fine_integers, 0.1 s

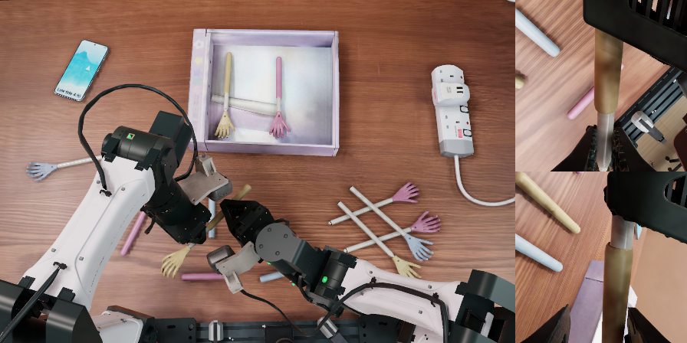R 216 80 114, 60 66 -45, 33 31 89, 33. L 172 135 132, -31 -29 -91, -60 -68 42, 8. Camera 40 30 906, 30 0 -95, -2 -100 -1
21577,8033,11368,9114,22252,13904,3319,17170,13519,13219,25521,-9823,-2658,811

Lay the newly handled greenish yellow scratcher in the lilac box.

21789,8385,11809,9133,22073,14201,3344,17002,13971,13017,25677,-9921,-3058,0
